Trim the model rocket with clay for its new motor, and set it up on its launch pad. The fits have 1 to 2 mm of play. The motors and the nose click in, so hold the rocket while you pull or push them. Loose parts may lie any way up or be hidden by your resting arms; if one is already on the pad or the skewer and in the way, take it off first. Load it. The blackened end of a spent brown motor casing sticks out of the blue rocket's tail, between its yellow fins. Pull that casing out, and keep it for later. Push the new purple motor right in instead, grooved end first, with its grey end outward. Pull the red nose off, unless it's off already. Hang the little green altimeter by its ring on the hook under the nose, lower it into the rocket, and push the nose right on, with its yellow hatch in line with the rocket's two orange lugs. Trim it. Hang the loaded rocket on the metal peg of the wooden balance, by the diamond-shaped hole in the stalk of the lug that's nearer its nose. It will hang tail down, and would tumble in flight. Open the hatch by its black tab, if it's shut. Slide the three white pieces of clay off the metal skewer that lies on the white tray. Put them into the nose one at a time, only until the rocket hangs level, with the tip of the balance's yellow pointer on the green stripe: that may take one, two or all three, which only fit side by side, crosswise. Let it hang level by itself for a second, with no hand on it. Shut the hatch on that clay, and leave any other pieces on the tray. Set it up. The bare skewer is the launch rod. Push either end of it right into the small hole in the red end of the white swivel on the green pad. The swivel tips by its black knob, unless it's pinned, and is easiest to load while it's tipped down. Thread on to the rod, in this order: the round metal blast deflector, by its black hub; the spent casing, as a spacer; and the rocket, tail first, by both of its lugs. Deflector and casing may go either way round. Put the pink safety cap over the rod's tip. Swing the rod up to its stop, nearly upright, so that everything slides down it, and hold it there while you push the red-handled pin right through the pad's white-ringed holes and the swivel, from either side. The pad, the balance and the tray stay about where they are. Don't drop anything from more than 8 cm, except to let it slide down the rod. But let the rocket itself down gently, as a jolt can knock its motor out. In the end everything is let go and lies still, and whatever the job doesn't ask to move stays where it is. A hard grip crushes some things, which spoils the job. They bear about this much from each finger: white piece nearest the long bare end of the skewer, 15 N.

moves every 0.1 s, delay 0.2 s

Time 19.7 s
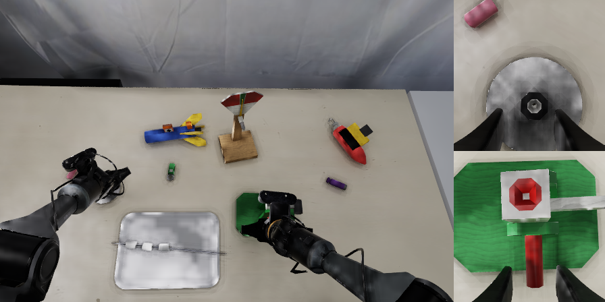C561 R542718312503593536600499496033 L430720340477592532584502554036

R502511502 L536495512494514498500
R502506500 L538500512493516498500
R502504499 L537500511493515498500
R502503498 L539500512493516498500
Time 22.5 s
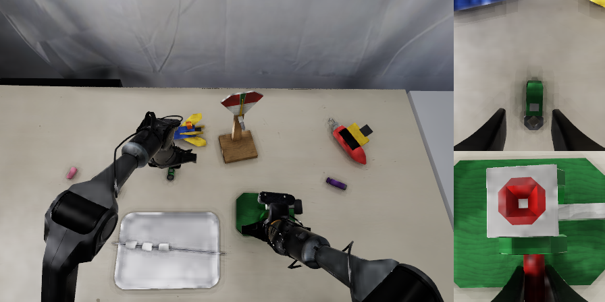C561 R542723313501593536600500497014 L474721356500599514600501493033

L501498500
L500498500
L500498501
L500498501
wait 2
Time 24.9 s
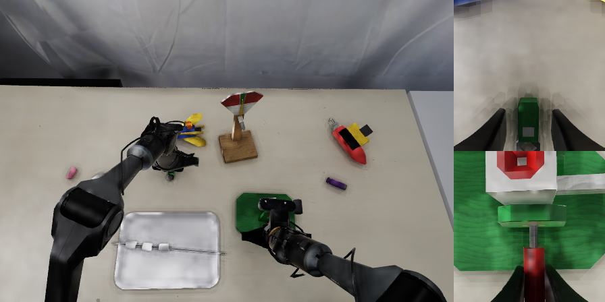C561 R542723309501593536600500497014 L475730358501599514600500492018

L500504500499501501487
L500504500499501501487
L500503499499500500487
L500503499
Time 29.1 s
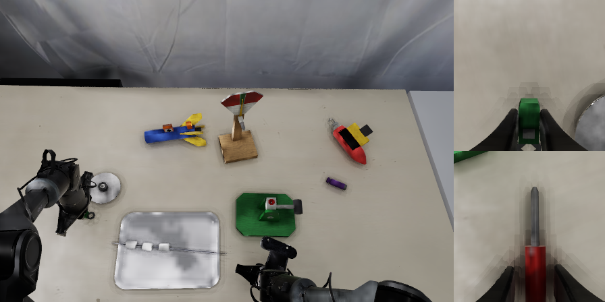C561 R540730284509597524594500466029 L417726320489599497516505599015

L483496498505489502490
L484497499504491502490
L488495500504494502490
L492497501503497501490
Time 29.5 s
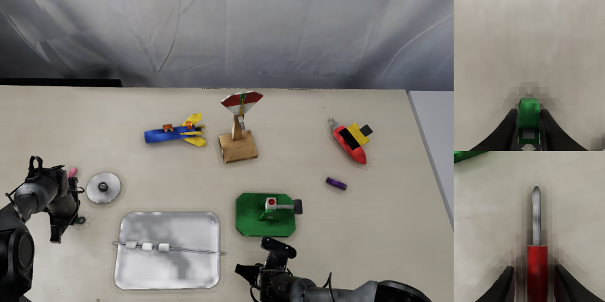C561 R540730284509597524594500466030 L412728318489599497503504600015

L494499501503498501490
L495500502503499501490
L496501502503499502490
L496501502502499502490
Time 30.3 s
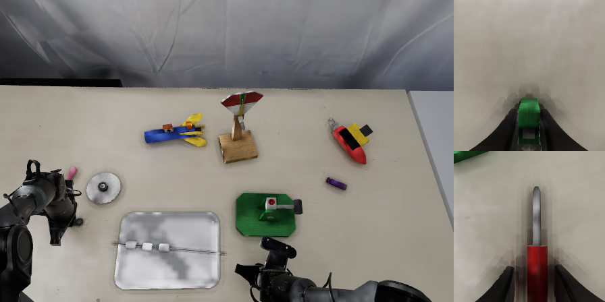C561 R540730284509597524594500466030 L410730318488599497499503600015

L497499501
L497499501502500501517
L497499501502500501517
L497499501502501501512
L497495502
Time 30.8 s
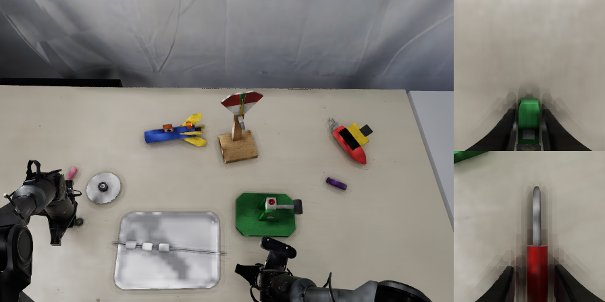C561 R540730284509597524594500466030 L410732317488599497499503600029

L498495502
L498495501
L499495501
L499496501
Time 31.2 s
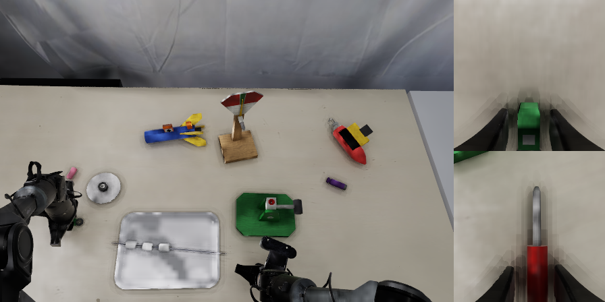C561 R540730284509597524594500466030 L410732318488599498500502600030

L500497501
hold
hold
hold
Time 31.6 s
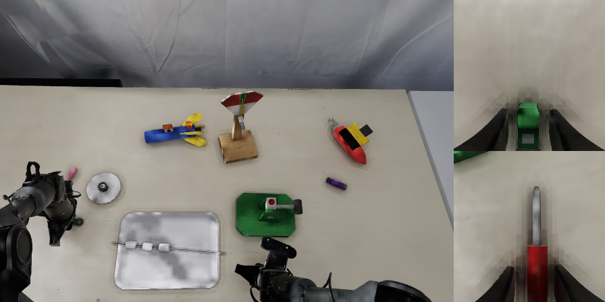C561 R540730284509597524594500466030 L409731318487599499500501600030

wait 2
R500476500501500501500 L503480503
R501453499501500502500 L507460505501500499500
R506446504502499505506 L514463513502499497522
R513452508502498507506 L522476520503499494522
R516458513503498509500 L528488525503500493510
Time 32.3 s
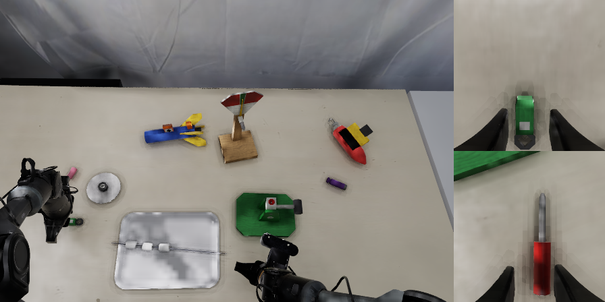C561 R539719285504596527594505467032 L410722320487599501499498600041

R512471510502498507500 L523494519502500494500
R511471511502497508500 L524498520502500493500
R511468513502497510500 L526501523502500492500
R512462515504496512500 L530501528503500492500
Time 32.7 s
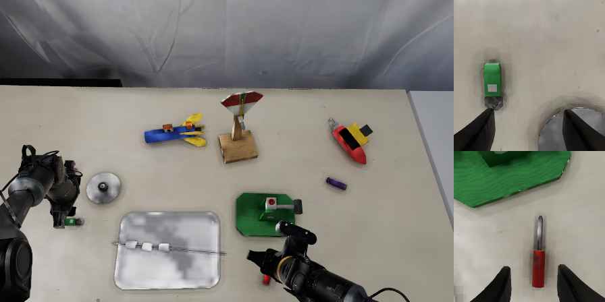C561 R543708289495595530594515470035 L416718328493600507498493600051

R509471510503497509500 L525501522503500493500
R509474511503496510500 L526500523503500493500
R510474514503496512500 L528500528504499492500
R511471518505495514500 L532500533505500491500
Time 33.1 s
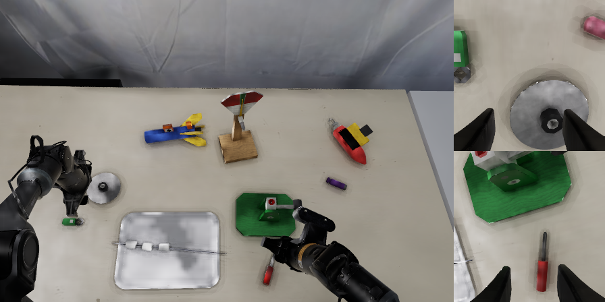C561 R547699294484593533593526472035 L423717336500599511497489599051

R510476518506494515500 L534500535506500491500
R510483518506494516500 L535499536506500491500
R510486519507493516500 L535499537507499491500
R509495520507493516500 L535499537507499491500
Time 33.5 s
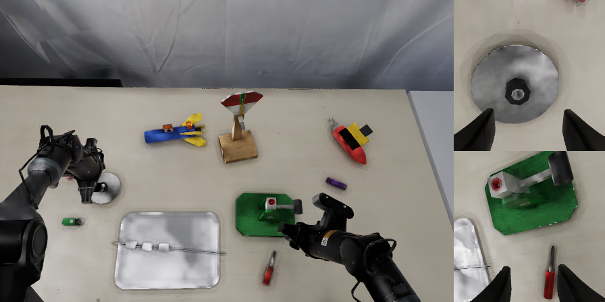C561 R552692301468587537588542477035 L433717346508598517495483598051

R509504520507493516500 L534499537507499490500
R509510520506494517500 L534499537507499490500
R510517519506494517500 L535498537507499490500
R509522519506494517500 L535498537507500491500
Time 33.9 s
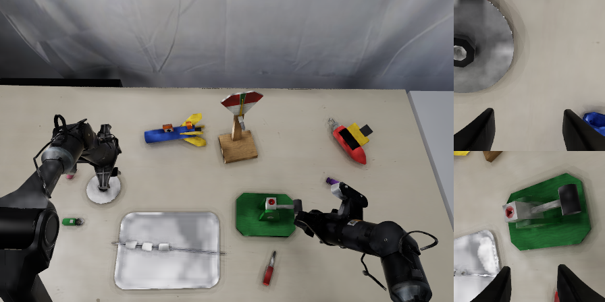C561 R557692309453578541581557485035 L442716358517595525492476597051

R508523518507494516500 L533498535506500492500
R505515513506496512500 L525499525504500494500
R504511511506497511500 L521500521504500494500
R503510510505497510500 L519500519504499494500
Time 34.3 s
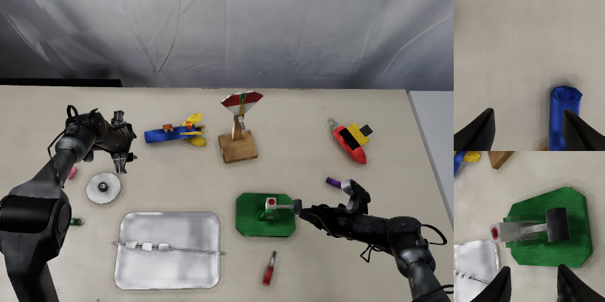C561 R561701315439568541572569491035 L451715369524592531490470595051

R502510509504498510500 L519500519504500495500
R502507508504498508500 L518500517503500496500
R502503508504499507500 L515500514503500496500
R502501508505499506500 L513500512502500496500
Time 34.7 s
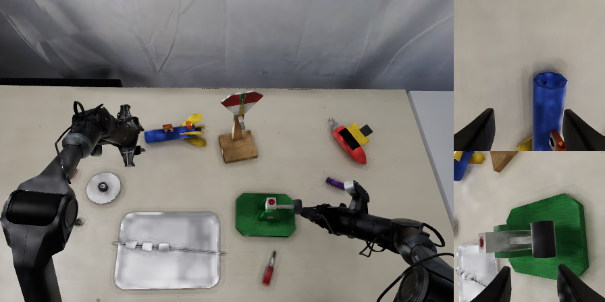C561 R563706317433562540566575494035 L455715374528590534488468594051

R502499509505499506500 L512500511502500497500
R502499509504499506500 L512500510502500497500
R502499508504499506500 L512500509502500497500
R502498508504500505500 L512500509502500497500
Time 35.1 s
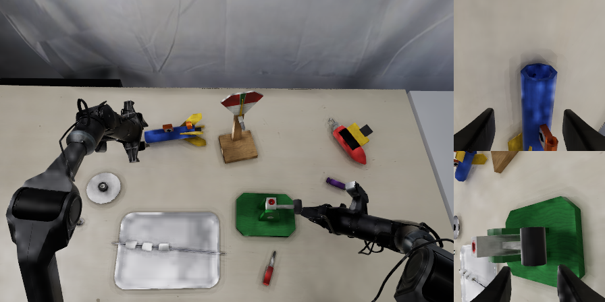C561 R564709319430559540563578496035 L457715377530588536487466593051

R501496506504500504500 L510500508
R500494505503500503500 L508500506
R499493504503500503500 L506501504
R499493504503500503500 L506501504
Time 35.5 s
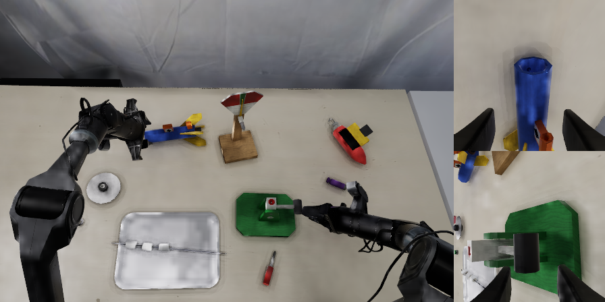C561 R565710320428557540561579497035 L459715378531588537487466593051

R499494504503500503500 L506501504
R499493504503500503500 L505501503
R500494503 L503500502
R500496502
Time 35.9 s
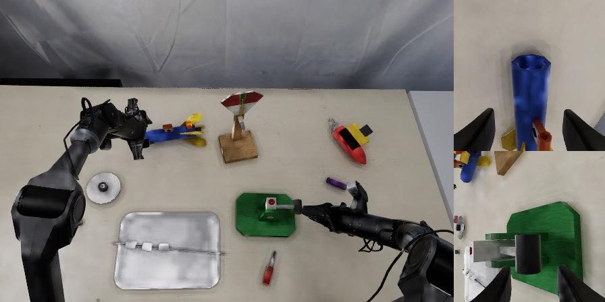C561 R564709320427555541559580498035 L460715379532587537487465593051

hold
hold
hold
hold
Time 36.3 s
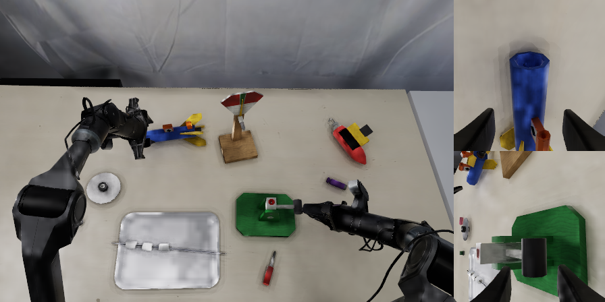C561 R564708321427553542558581499035 L460715379532587538486465593051

R493507504 L503510504
R487511508499501500500 L506518507
R488511507 L506517507
R489512506 L507517506
R491512504 L506514506
R491512502 L505512507
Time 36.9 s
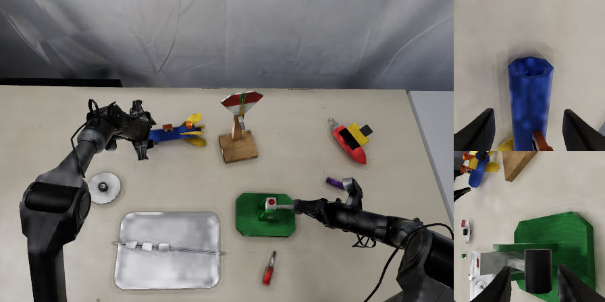C561 R561710324426552543557582499035 L462721381532587537487465593051

R492510501 L504510505
R495508499 L503508504
R497507497 L503507504
R499506496 L504507504
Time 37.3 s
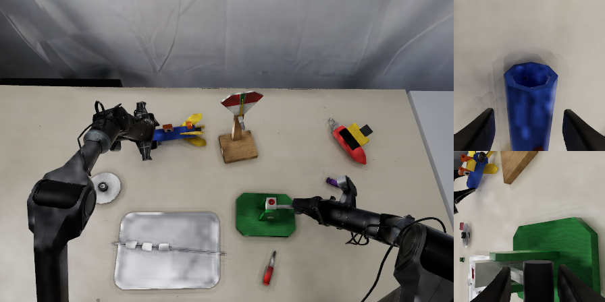C561 R559712326426552543557582499035 L463725383532587537487465593051

R499506495 L503507504
R499506495 L503507503
R499506495 L502504502
R499505496 L501502501
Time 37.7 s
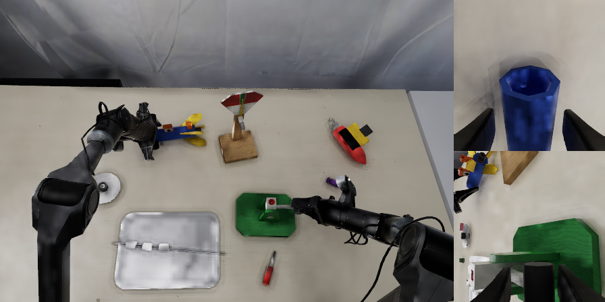C561 R559712326426552543557582499035 L465728385532587537487465593051

R499503498
R499502499500500499465
R499501499500500500465
R500501500500500500477
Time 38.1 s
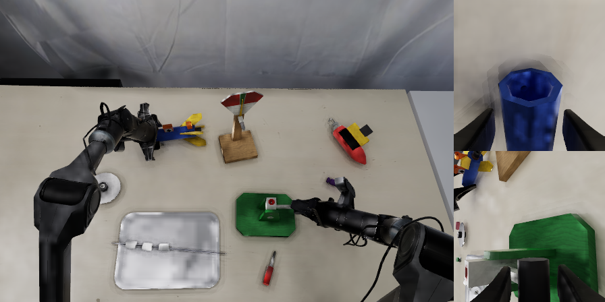C561 R558713325427553542558581498023 L465728385532587537487465593051

R500500500500500500478
R500500500500500500478
L500500500500500500460
L500500500500500500460
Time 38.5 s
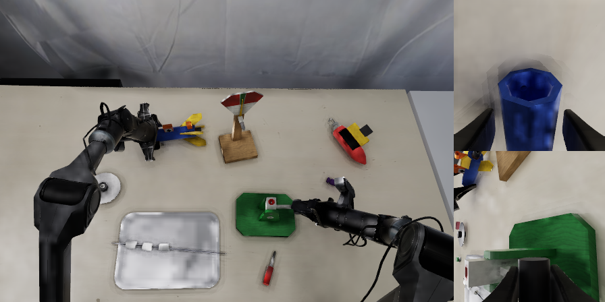C561 R558713325427554542558581498023 L465728385532587537487465593051

L500500500500500500463
L500500500500500500463
L500500500500500500463
hold
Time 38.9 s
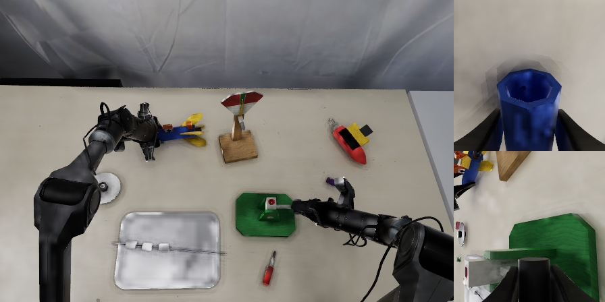C561 R558713325427554543558581498023 L465728385532587538487465593039

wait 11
R499495499500500498490
R497490499499500496490
R495485499499500494490
R494482499499500495490
R492481499499500495490
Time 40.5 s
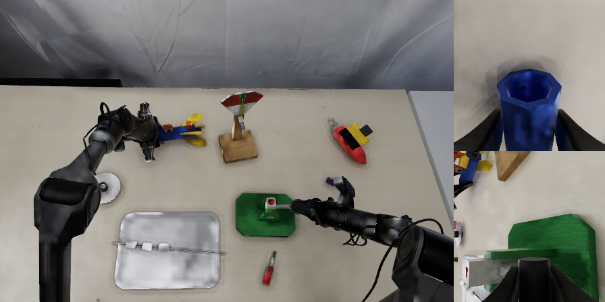C561 R558712325430557543562578498023 L465728385532587538487465593039

R490481500499499496490
R488482500499499496490
R487482500499499496490
R485483500499499495490
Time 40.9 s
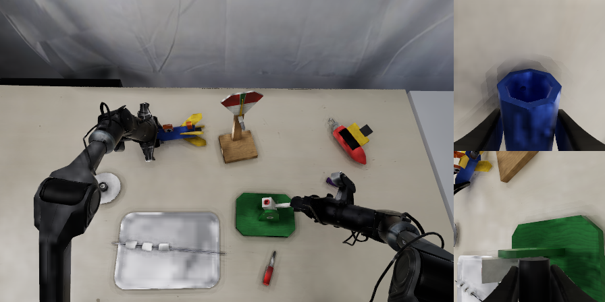C561 R556707325434562543567574498023 L465728385532587538487465593039

R484484501499499495490
R483486501499499495490
R483488501499499495490
R485491500499499496490
